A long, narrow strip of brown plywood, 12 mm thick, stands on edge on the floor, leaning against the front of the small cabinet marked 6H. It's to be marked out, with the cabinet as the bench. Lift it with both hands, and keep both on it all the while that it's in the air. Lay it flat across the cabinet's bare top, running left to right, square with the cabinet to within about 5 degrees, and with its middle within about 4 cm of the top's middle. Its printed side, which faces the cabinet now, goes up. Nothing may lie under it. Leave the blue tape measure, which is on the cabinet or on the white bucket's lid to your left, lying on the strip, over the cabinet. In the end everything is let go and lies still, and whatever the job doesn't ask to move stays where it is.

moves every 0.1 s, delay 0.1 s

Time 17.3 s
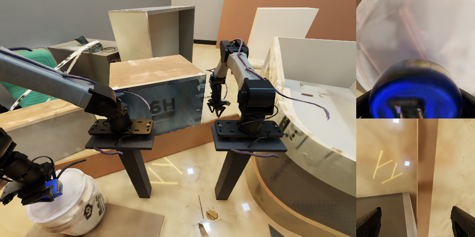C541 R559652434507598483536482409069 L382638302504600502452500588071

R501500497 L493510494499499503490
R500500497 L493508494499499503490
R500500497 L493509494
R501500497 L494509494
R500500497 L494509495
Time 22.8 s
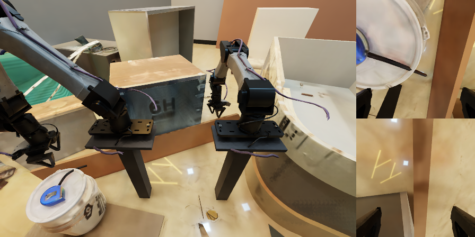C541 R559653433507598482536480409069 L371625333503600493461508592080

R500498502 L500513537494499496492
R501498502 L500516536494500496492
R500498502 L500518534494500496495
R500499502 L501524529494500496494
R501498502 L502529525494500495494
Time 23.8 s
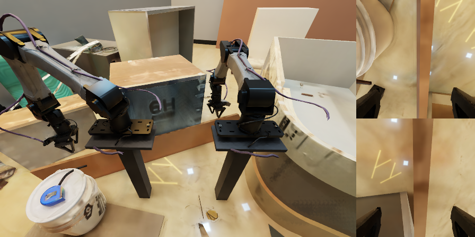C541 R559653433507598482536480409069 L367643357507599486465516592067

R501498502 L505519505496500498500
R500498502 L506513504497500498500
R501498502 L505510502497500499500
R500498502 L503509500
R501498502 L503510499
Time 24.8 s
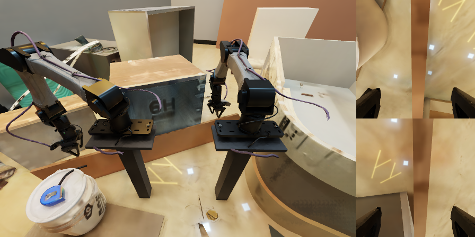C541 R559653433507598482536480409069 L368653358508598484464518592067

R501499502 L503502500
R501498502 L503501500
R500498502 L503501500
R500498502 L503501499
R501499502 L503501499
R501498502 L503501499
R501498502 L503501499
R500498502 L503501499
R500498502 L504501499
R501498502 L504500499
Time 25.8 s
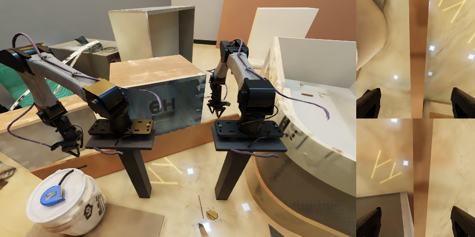C541 R559653433507598482536480409069 L368653358508598483465518592067

R501499502 L503500499
R500498502 L503500499
R500498502 L503500499
R501498502 L503500499
R501498502 L503500499
R501498502 L503500499
R501498502 L503500499
R500498502 L503500499
R500498502 L503500499
R500499502 L503500499
R500498502 L503500499
R501498502 L502500499
R500498502 L502500499
R500498502
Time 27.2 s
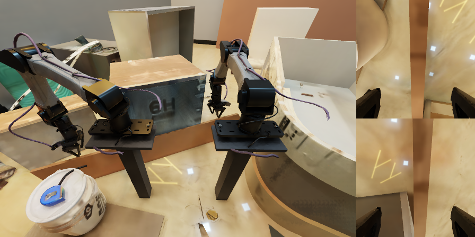C541 R559653433507598482536480409069 L368653358508598483465519592067

R500499502
R500498502
R502506499500501500500 L501508499500501499500
R503514495500502500500 L501516498500502499500
R505525491 L501525497
R505534488 L499529497
R504532487 L494520499501502502500
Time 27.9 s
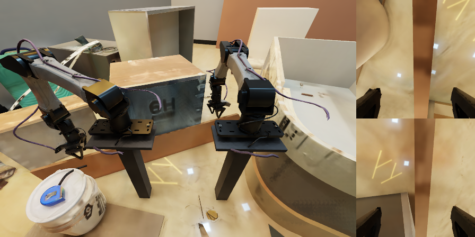C541 R559656432507598482536481409069 L372660357512597481466522591067

R504532488 L490518500502502504500
R504527494 L487515501502502505500
R504526498 L486517501502502505500
R503520500 L489512501502502504500
R503518502 L490510500502502503500
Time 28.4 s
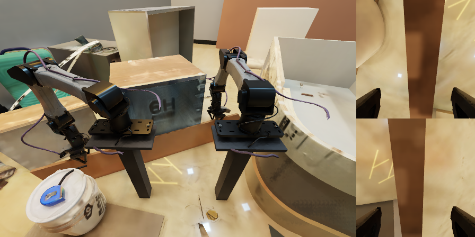C541 R560664428507598480535479409069 L372667356511598481466522592067

R503516503 L490508499502501503500
R503517503 L489509499502501503500
R503517500 L490510499502501503500
R503515498 L491508499502501503500
R503515499 L490507499502502503500
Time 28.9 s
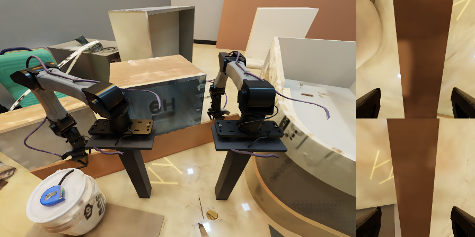C541 R560668428507598481535479409069 L372671356511598481466522592067

R503515500 L490507499502502503500
R503514501 L489506499502501503500
R503511500 L490504500502501503500
R503509500 L490501500502501502500
R503508501502500500460 L490500501502501503460
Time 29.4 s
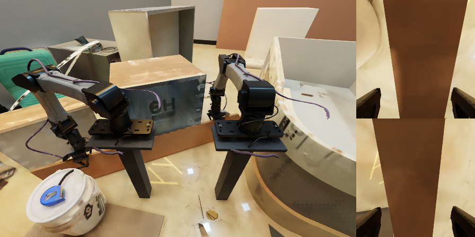C541 R560670427507598481535479409069 L372672356511598481466521592067

R503508501502500500460 L490500500502501502460
R503508501501500500460 L491500500501501502460
R503507499501500500472 L492500500501501502471
R503507499500500500482 L493501500501501502482
R501507502502500501490 L492501501502501502488
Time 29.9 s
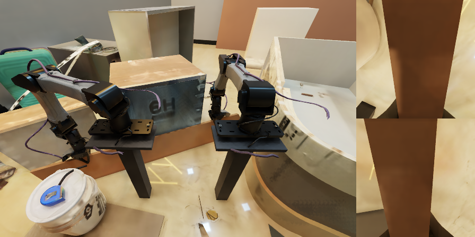C541 R561670427507598480535479409012 L372672355510598481466521592012

R501507503502500501490 L492501501502501502488
R501507502502500501489 L492501501502501502488
R501507503 L492501501
R501507502 L492501501
R501507503 L492500501
R501507503 L493500501
R501507502 L493500501
R501507503 L493500501
R501507503 L493500501
R501507503 L493500501
R501507503 L493500501
R501507503 L493500501
R501507503 L493500501
R501507503 L493500501
R500497499503500501490 L492490498503501503490
R500487495505500501490 L492480494504501503490
R499469489507500502490 L491462488506501504490
R497450486508500503490 L489444484507501504490
R495430492509500503490 L486426487508501505490
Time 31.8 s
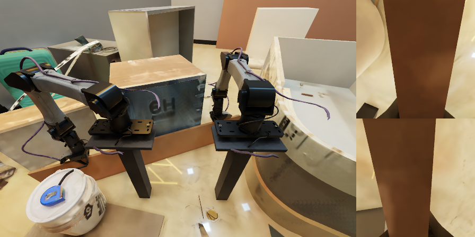C541 R562667418505598482534481408012 L372667349509598483467519593012

R491418503513499503490 L484418493511500505490
R491414509514499503490 L484417498512500505490
R492415507513499503490 L484417498512500505490
R492418504511499503490 L484417496510500505490
R492419501510500503490 L484415495509500504490
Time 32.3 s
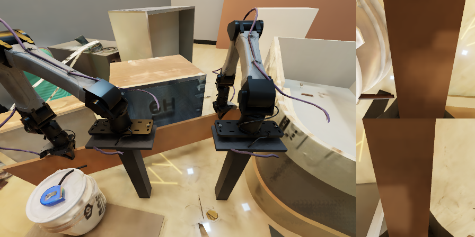C541 R560638413502600493535493407012 L370640344505600494466507594012

R493419500509500503490 L484414494508500504490
R494417499508500502490 L486413494508500504490
R497416500508500502490 L489412494508500504490
R499416499508500502490 L491411494508500504490
R502417498509500503490 L493411494508500505490
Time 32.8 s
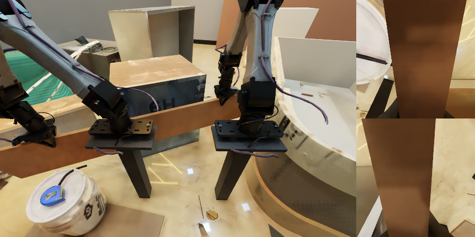C541 R556609411499600500536501407012 L367613340504600502466500594012

R504417496509500503490 L493410495508501506490
R506418495509501503490 L494408495508501506490
R507418494510501503490 L494407496509501506490
R507440499508501503490 L494430498507501506490
R507438501510500503490 L495430498508500507490
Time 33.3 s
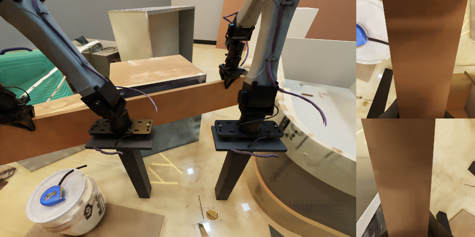C541 R556582406497600507535508407012 L367585336502600509466492594012

R508433501511500503490 L498427498510500507490
R509420500515500504490 L495414496513500509490
R507432502514500503490 L494426499511500510490
R507432501515501503490 L495425499512500510490
R508431499517501504490 L496425497514499511490
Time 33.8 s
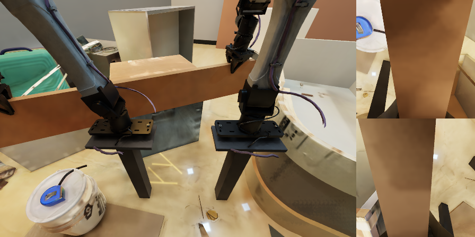C541 R558563403492599514535516408012 L368565333502598518467484593012

R509420496520501505490 L497414493518499513490
R509433500519501503490 L497429498516499513490
R509441501523502504490 L497435501519499515490
R509449503526502505490 L495442503522498516490
R508452505530502507490 L493444504527498518490
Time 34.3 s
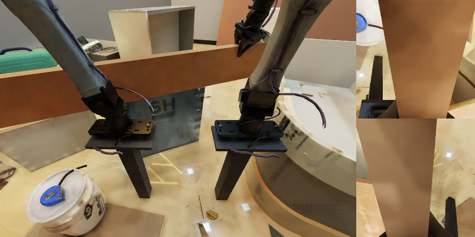C541 R559544398485595529534532412012 L370547328498594534467468589012

R507456509533503508490 L492447508530497519490
R504462518534503509490 L489453517531497519490
R501463526535503509490 L486454523532496519490
R499458539537504510490 L484451535534495519490
R498453548538504510490 L483449544536495519490
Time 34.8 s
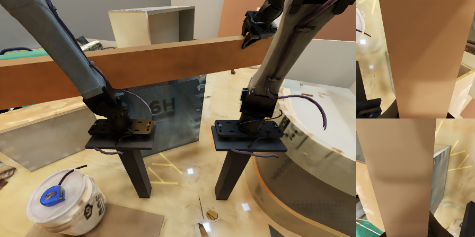C541 R559537398475581552529558424012 L370538328488581557473442577012

R499454558539504510490 L484453554537494518490
R501456565539505510490 L486457561537494518490
R502460556533505509490 L487459552531494516490
R503463556532505509490 L488461549530493516490
R504466557532505509490 L489463548530493516490
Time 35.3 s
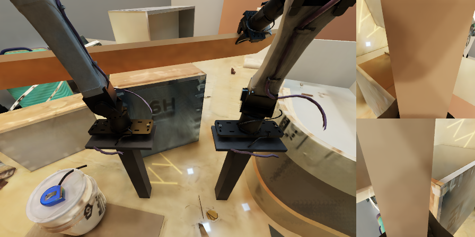C541 R558536413468563571522578441012 L368537344481563576479422559012

R506467547528505508490 L492465539527494513490
R507466547527505507490 L493465538526495511490
R508463546527505507490 L494463538527496511490
R510465549527506507490 L496467542527496510490
R510468548526506508490 L497467541526497509490
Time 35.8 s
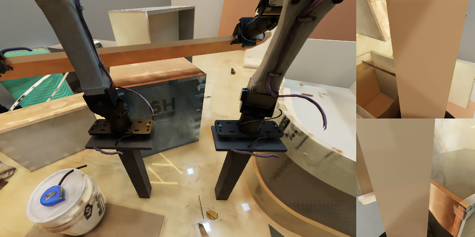C541 R558540427465548580517588455012 L368541358473548583484412545012

R509469546525506508490 L496466538524498509490
R510469544524506507490 L497466536524498508490
R511473543522505507490 L498470535522499507490
R512477542521505507490 L499473533521499507490
R511482542520505507490 L500476532520499507490
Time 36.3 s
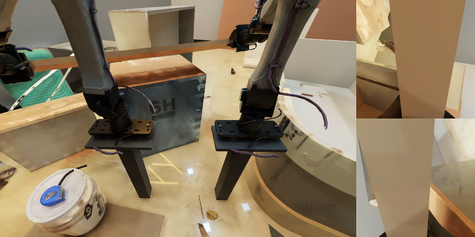C541 R559545441462534586513594468012 L369546371469534589488406532012

R511484543519505507490 L500479532519499507490
R510485544518505506490 L499484533518499506490
R510487545518505506490 L498489533517499505490
R510479534516506505490 L497482524515499504490
R508481533516505505490 L496483524515499505490
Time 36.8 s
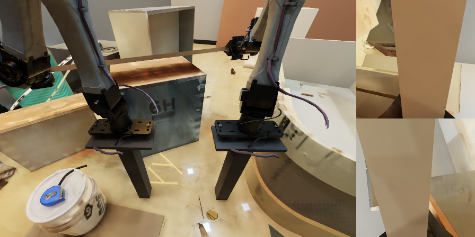C541 R560556454461526588509597476012 L371555383466525591492403524012

R507481535517506506490 L496486526516500504490
R507480531515505505490 L496484521515499504490
R508485530515506505490 L496488521514499504490
R508484531516506505490 L497489522515500504490
R507491532515506505490 L495495523514500504490
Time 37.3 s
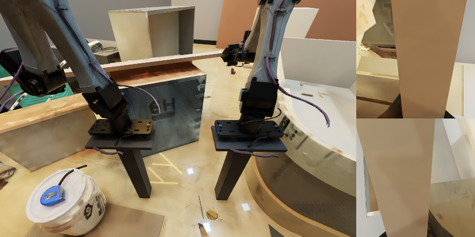C541 R559564462460520589507598481012 L370563391466519592494402518012

R507494528514506505490 L495497519513499504490
R507484521512506505490 L496486514512500503490
R508489516509506504490 L495488510510500503490
R508493513507506503490 L495492508508500502490
R508496513506506503490 L495495508507500501490
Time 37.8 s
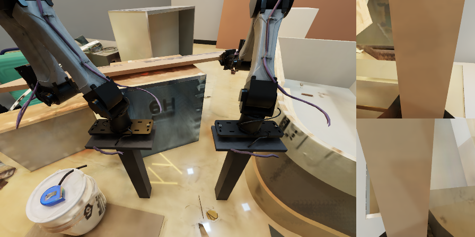C541 R558569468459513590505599488012 L369569395465513593496401512012

R509497511505506503490 L496496507506500501490
R511498509504506502490 L498498506504500500490
R511500508503506502490 L499499505503500500490
R511502508502507501490 L499501505
R511505507501506501490 L499504504
